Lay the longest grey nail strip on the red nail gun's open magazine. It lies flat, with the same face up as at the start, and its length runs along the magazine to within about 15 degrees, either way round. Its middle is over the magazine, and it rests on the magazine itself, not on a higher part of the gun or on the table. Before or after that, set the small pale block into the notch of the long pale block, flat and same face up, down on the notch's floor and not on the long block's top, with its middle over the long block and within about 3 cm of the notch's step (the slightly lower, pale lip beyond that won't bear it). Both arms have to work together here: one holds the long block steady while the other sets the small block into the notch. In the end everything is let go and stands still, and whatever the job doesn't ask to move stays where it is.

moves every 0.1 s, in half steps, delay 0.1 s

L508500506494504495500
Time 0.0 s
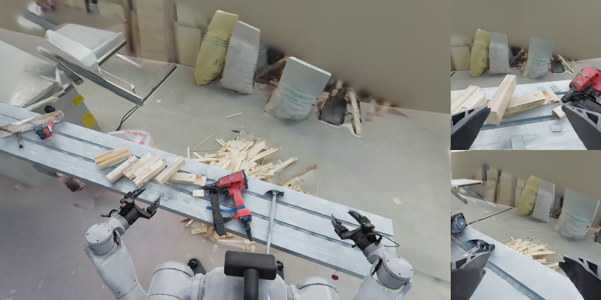C552 R632728348471528592596502529079e602743236 L431727365544528585589500454079e443747254

L516502513488506493500
L533502526477514487495
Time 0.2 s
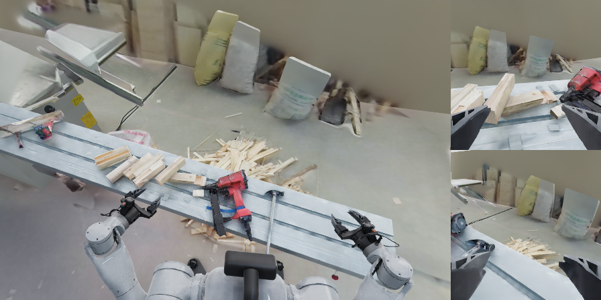C552 R632728348471528592596502529079e602743236 L433728366546531583588496452079e441746255

L546502535469518481495e422460533
L547502538469518481493e423454535
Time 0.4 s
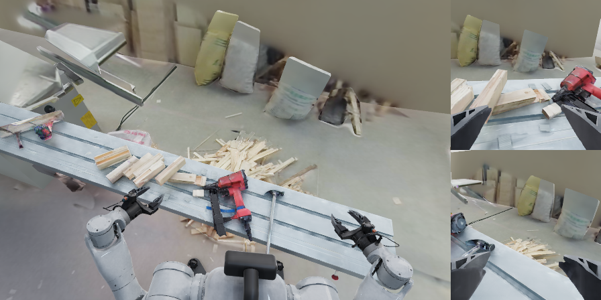C552 R632728348471528592596502529079e602743236 L438727369555535576584483448075e434742258

L541512533467518484495
L537510530473516483495
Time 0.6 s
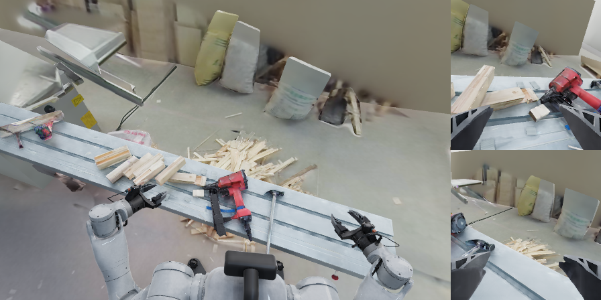C552 R632728348471528592596502529079e602743236 L442729373561540568579472446071e428738263

L534506528478514485500
L534510528477512487495e435436520
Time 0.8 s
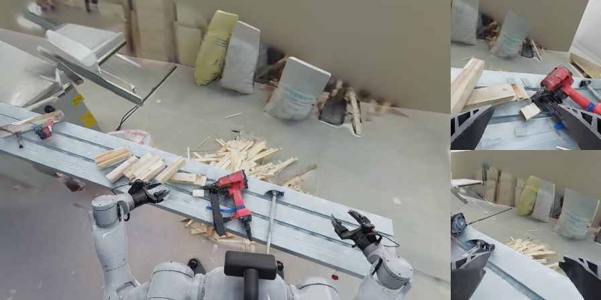C552 R632728348471528592596502529079e602743236 L446729375568541561574462444069e422734267

L531514528476512488500e432422520
L542536537476506498492
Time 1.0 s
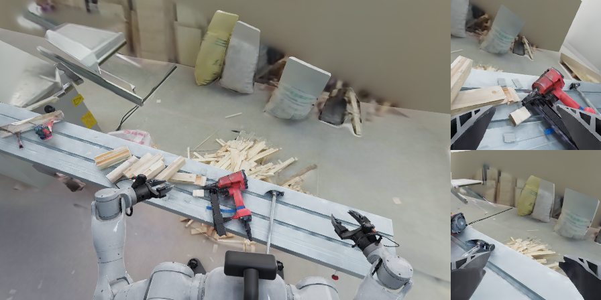C552 R632728348471528592596502529079e602743236 L450729378572542555569454444066e417727269

L555542549478502502494
L565540547480502502492
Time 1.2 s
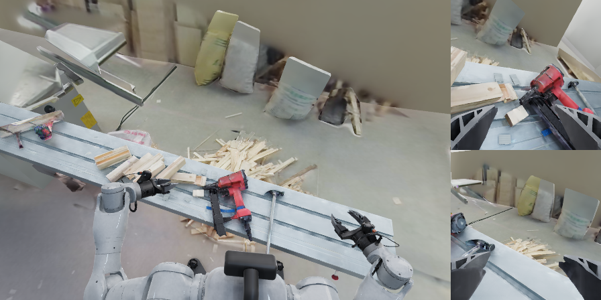C552 R632728348471528592596502529079e602743236 L455733383572546551569450448061e413722274

L561540549482502503494
L556536545482500506493
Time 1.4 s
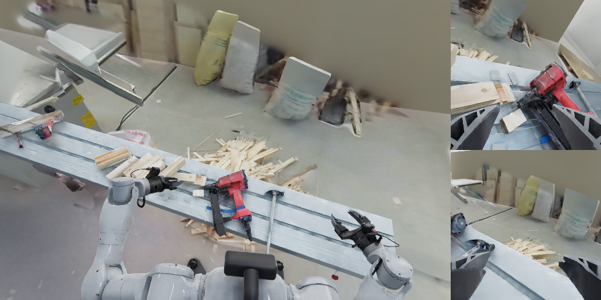C552 R632728348471528592596502529079e602743236 L462737388572550548569447451056e412719280

L549530542483498512495
L539524531483496517494e487442554
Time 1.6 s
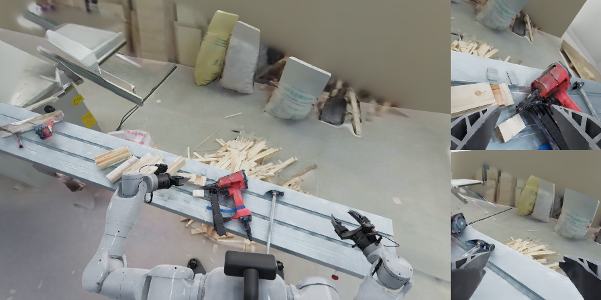C552 R632728348471528592596502529079e602743236 L467741393570556545572446456052e411715286

L531518528484494523500
L524516524483494527500
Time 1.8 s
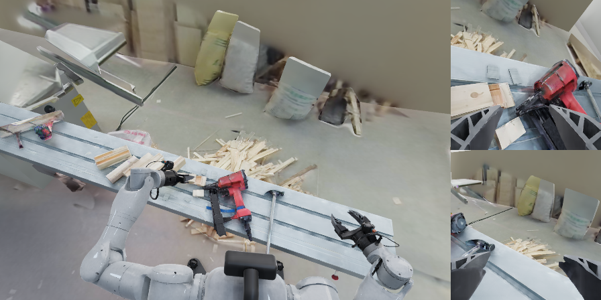C552 R632728348471528592596502529079e602743236 L470743396564564543577449462049e410709291

L528510520484494526500
L519508521486492527495
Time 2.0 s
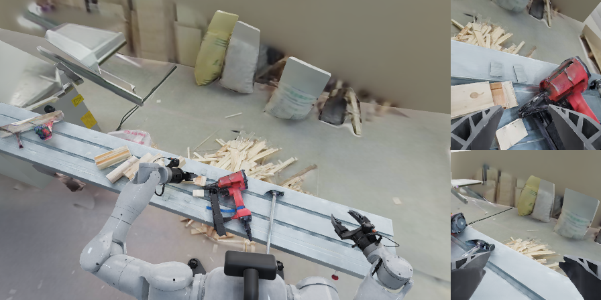C552 R632728348471528592596502529079e602743236 L473745398556572540582454467049e411704297

L524508522486492527495
L527508524483494527495
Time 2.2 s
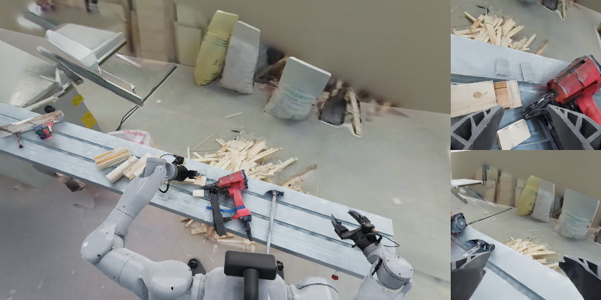C552 R632728348471528592596502529079e602743236 L475746400548579538588460473045e412700303

L528508525482492529500e541456577
L525508530481490533495
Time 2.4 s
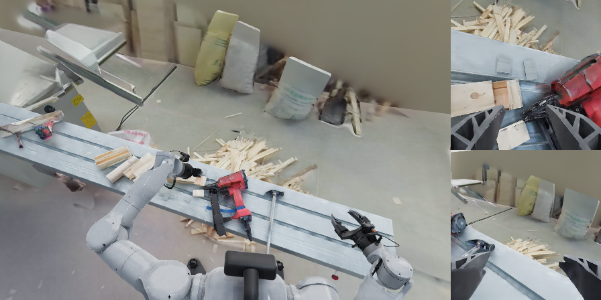C552 R632728348471528592596502529079e602743236 L477747402538587533592468478043e417696311

L530508529481490533500
L530510529480490535495
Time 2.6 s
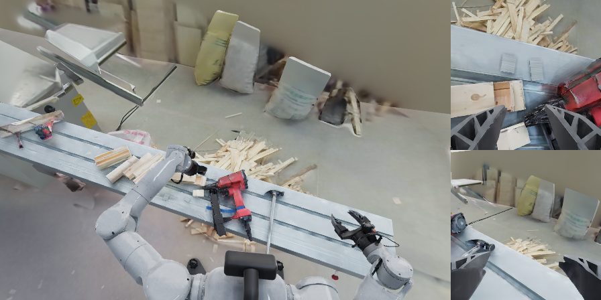C552 R632728348471528592596502529079e602743236 L481749404526593527596478484040e424693320

L527514530477488538500
L531520535482490532500
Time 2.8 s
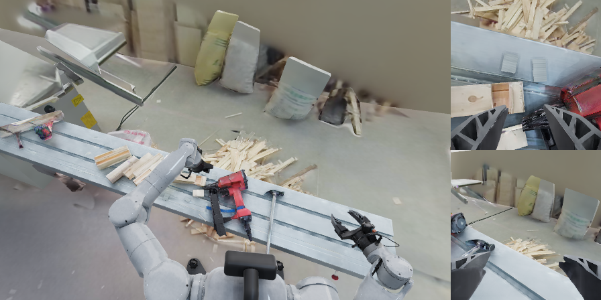C552 R632728348471528592596502529079e602743236 L484751407512597519599490489038e434690328

L536524539488492524500e607462558
L536544539493494512500e593484541
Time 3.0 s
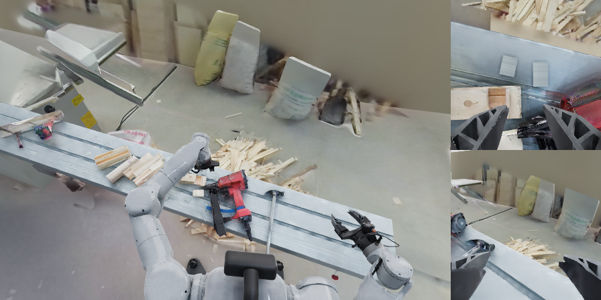C552 R632728348471528592596502529079e602743236 L489754410504599514600497492038e444687334

L536554544499498507500
L526552528
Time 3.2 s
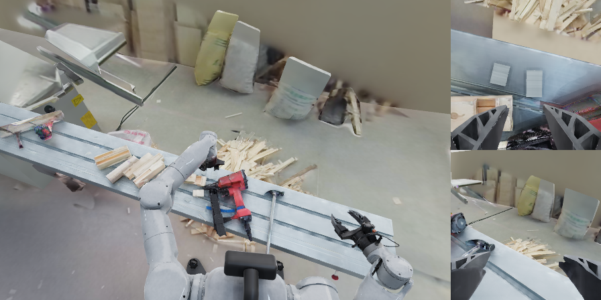C552 R632728348471528592596502529079e602743236 L492758416501599515600500492038e453687337

L522540515
L502518510
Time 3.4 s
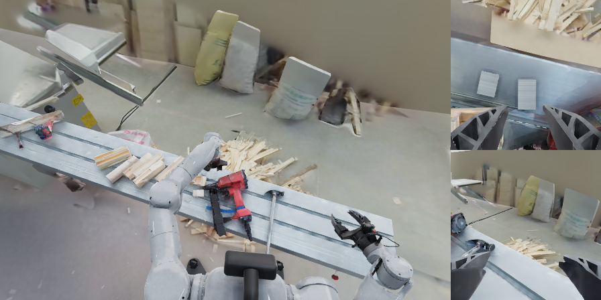C552 R632728348471528592596502529079e602743236 L495763417502599514600499492038e458688339

L495502503
L496498502
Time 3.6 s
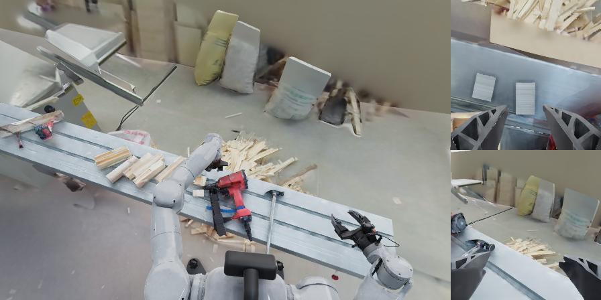C552 R632728348471528592596502529079e602743236 L495764417501599514600500493038e459688339

hold
hold
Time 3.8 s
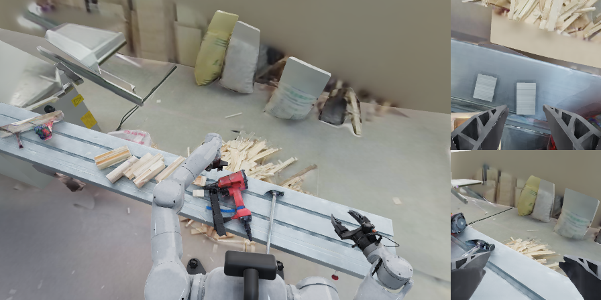C552 R632728348471528592596502529079e602743236 L495764417501599514600500492038e459688339

L499510504503500500500
L501520506
L503536503504502498500
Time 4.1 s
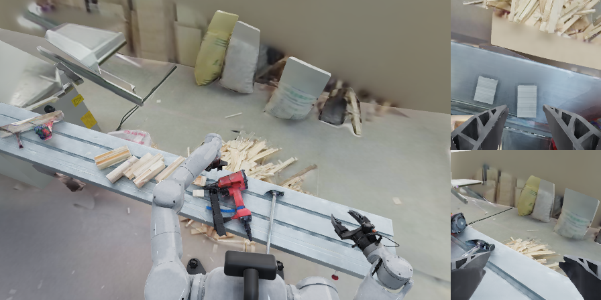C552 R632728348471528592596502529079e602743236 L495765418501599515600500492038e459689339

L503544505504504498500
L503538500
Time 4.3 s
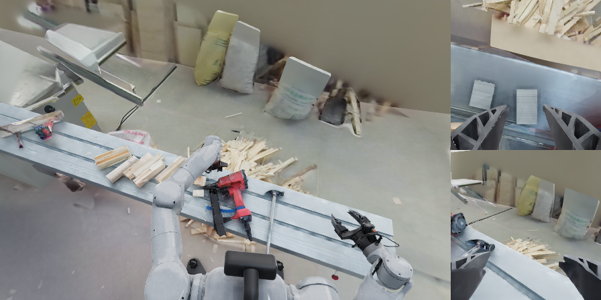C552 R632728348471528592596502529079e602743236 L495769419502598517600500491038e459690339

L501528498
L503520500e509494502
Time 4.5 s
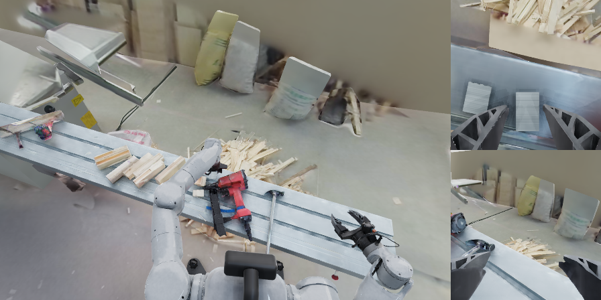C552 R632728348471528592596502529079e602743236 L495772419502599517600500491038e460691339

L501518498e506490502
L496506502
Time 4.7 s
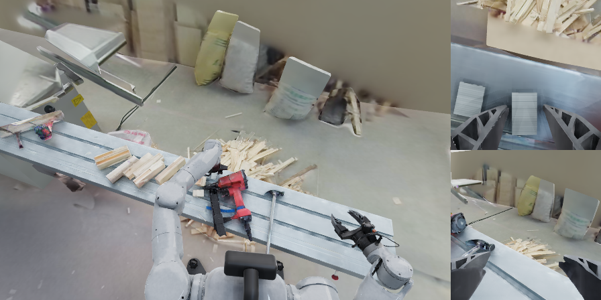C552 R632728348471528592596502529079e602743236 L495774419502599517600499491037e461691339

hold
L498504499502498501474
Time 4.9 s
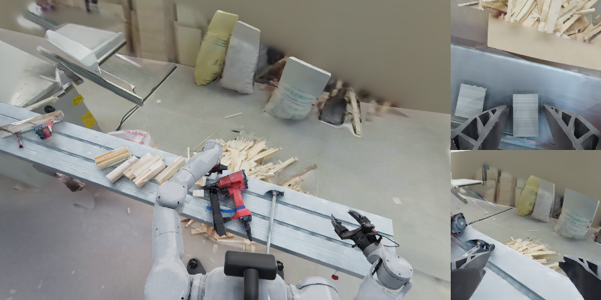C552 R632728348471528592596502529079e602743236 L495774419502599517600499490037e461691339

L498504499502498501474
L497502497499500502485
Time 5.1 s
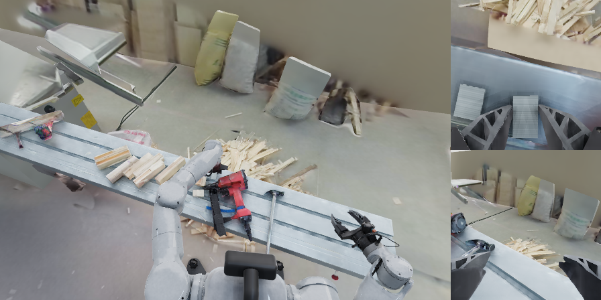C552 R632728348471528592596502529079e602743236 L496774419502598518600500491027e461691339

L497502497499500502486
L498502499500500500486
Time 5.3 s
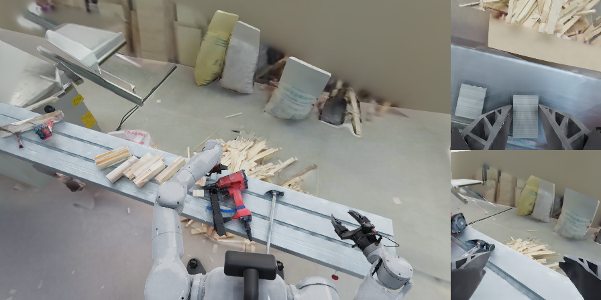C552 R632728348471528592596502529079e602743236 L495774419502598517600500491026e461691339

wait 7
L498488499
L498474499
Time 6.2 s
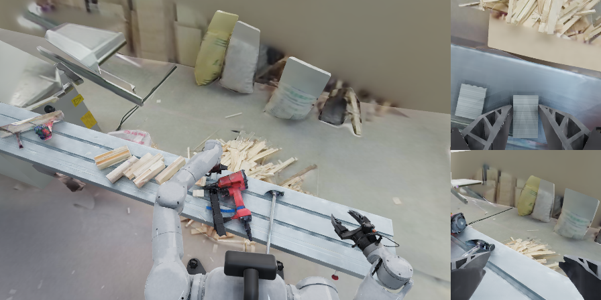C552 R632728348471528592596502529079e602743236 L495774419502599517600500491026e460690339

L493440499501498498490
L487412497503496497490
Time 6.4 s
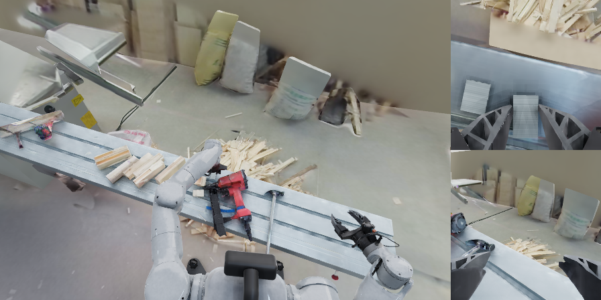C552 R632728348471528592596502529079e602743236 L494770417501599516600500492026e458688339

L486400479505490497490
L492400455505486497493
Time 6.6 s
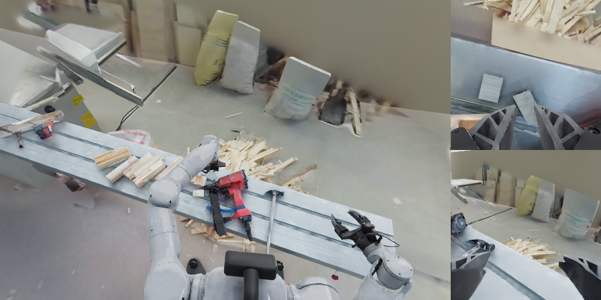C552 R632728348471528592596502529079e602743236 L491760416501599517600499496013e452683337

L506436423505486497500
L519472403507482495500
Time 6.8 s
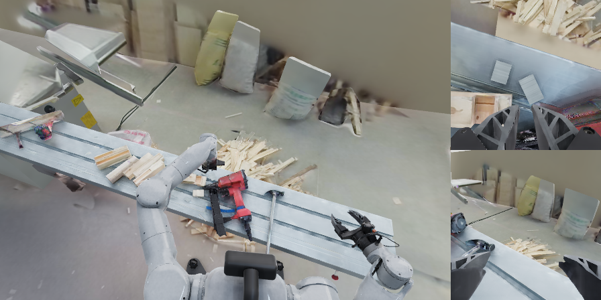C552 R632728348471528592596502529079e602743236 L491753409501598519600498503012e443679334

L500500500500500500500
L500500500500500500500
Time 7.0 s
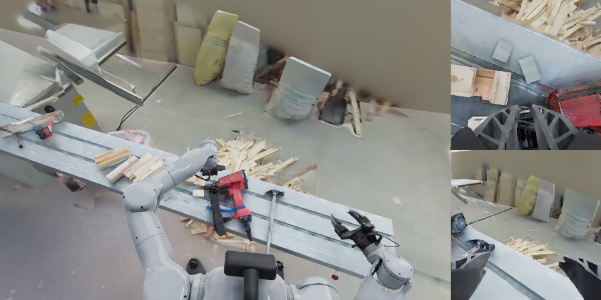C552 R632728348471528592596502529079e602743236 L492753405501598519600498502012e440678332

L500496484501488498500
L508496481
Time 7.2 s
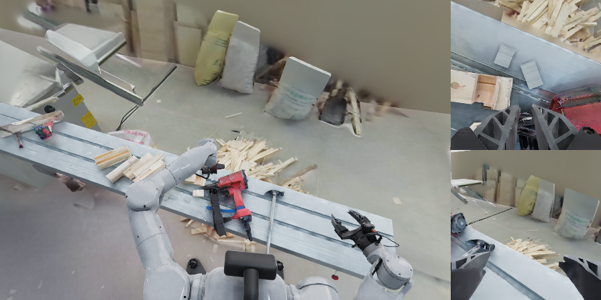C552 R632728348471528592596502529079e602743236 L491754403501598519600498507012e440678332

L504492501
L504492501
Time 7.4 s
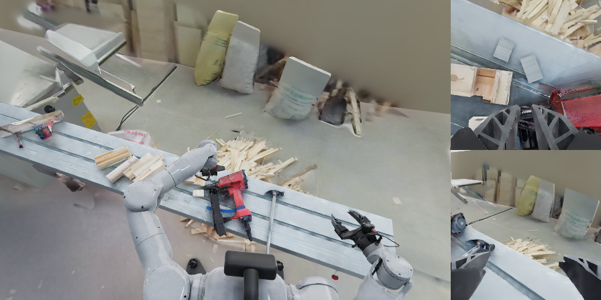C552 R632728348471528592596502529079e602743236 L491754403501598519600498507012e439678332

L504492501
L505494509501496498500
L503496518500490500500
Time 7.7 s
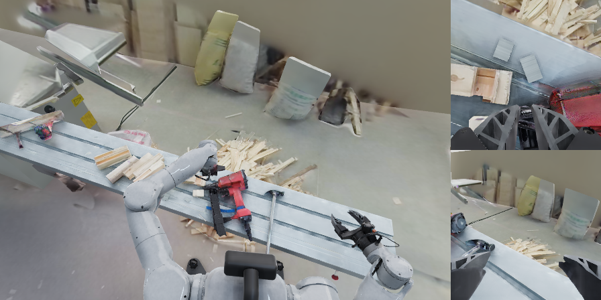C552 R632728348471528592596502529079e602743236 L492754403501598519600497508012e440678332

L504500534497480500512
L504504547497472500512
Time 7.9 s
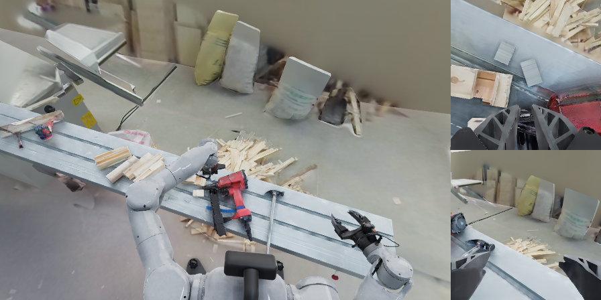C552 R632728348471528592596502529079e602743236 L492753406499598518599498515016e444678334

L502510548497468500517
L502514545496468499512e562534522
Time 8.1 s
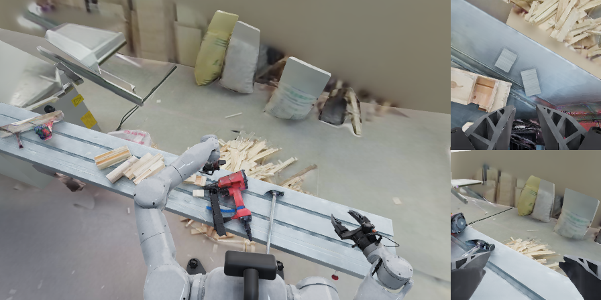C552 R632728348471528592596502529079e602743236 L492754411497599517597498526028e449680336

L505532535496474499509e557546518
L511550524497480497500
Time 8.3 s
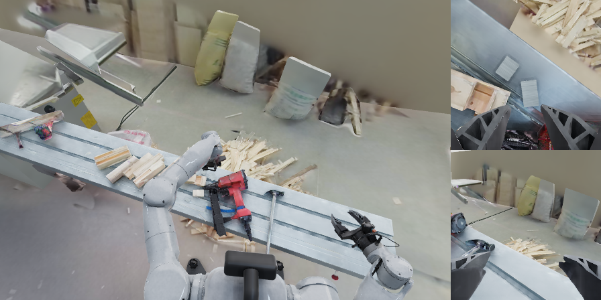C552 R632728348471528592596502529079e602743236 L492757416496599515594499535034e455684338

L507544513497486500500
L505530507497490500500
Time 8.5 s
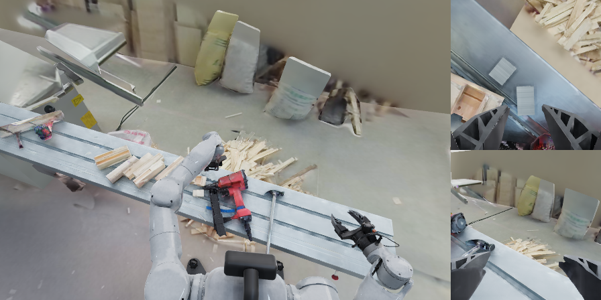C552 R632728348471528592596502529079e602743236 L493762417495599514592499540036e460686339

L502514504
L502506501e501514498
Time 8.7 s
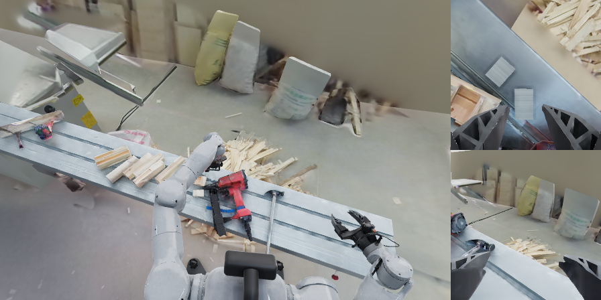C552 R632728348471528592596502529079e602743236 L493763417494599513591500542036e461688339

Le496512499
L505502497
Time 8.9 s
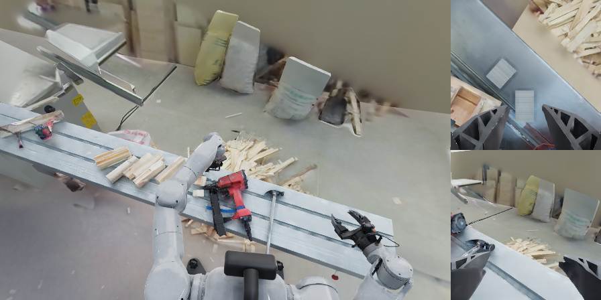C552 R632728348471528592596502529079e602743236 L493763417494599513591500542036e462689339

hold
hold
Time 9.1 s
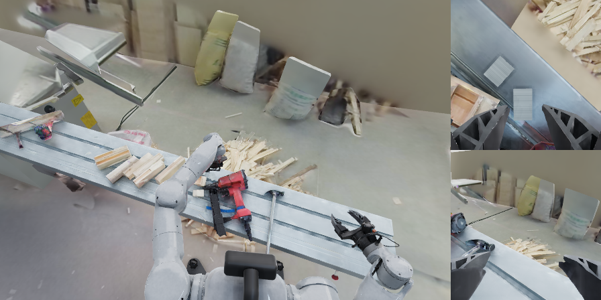C552 R632728348471528592596502529079e602743236 L493763417494599513591500542036e462689339

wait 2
L497510500
L497522500
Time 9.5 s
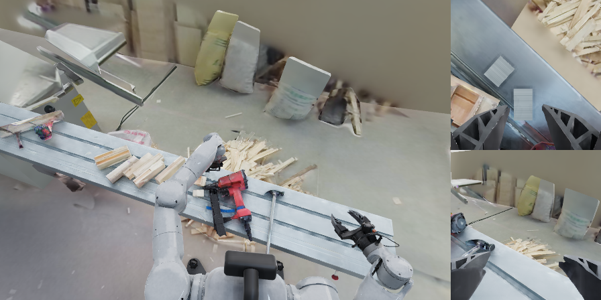C552 R632728348471528592596502529079e602743236 L493764417494599513591500542036e462689339

L496538499
L497546497
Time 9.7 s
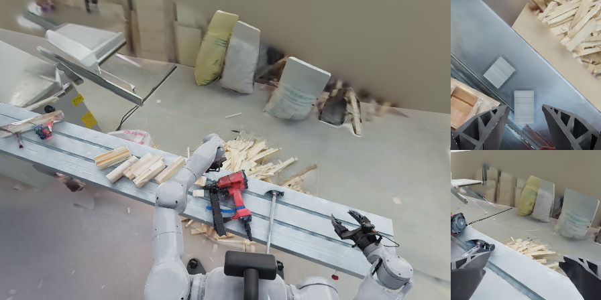C552 R632728348471528592596502529079e602743236 L493767418495599514591499542036e462691339

L501538496
L503528497e505524497
